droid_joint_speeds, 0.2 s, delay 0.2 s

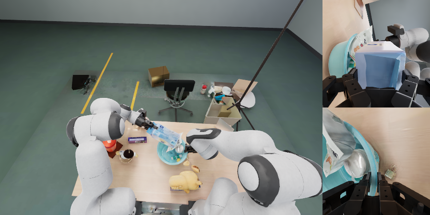R joints 72 -11 -67 -164 44 159 -75, 351 -166 83, 4 42 -91, -9 -90 -42, 12. L joints 10 33 -6 -114 -58 83 21, 457 61 178, -42 -89 -15, -15 -9 98, 70. Camera -44 24 1064, 63 1 -78, 4 -100 2

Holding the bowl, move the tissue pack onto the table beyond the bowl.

[0.00, 0.00, 0.00, 0.00, 0.00, 0.00, 0.00, 1.00, -0.05, -0.22, 0.03, 0.09, 0.09, 0.11, -0.26, 0.64]
